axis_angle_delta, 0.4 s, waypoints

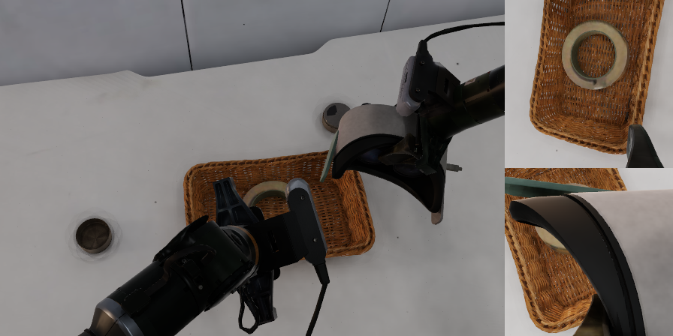R 382 -222 221, 23 55 -81, 88 -47 -6, 70. L 246 4 257, 34 -27 -90, -94 -12 -32, 34. Camera 8 62 926, 46 -10 -89, -21 -98 0

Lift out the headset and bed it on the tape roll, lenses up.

right position: -4.3 16.6 -0.3; rotation: 0.80 0.60 0.09 23.2; gripper: 2.9
left position: -5.6 6.8 1.8; rotation: 0.17 -0.45 -0.88 28.8; gripper: 3.4
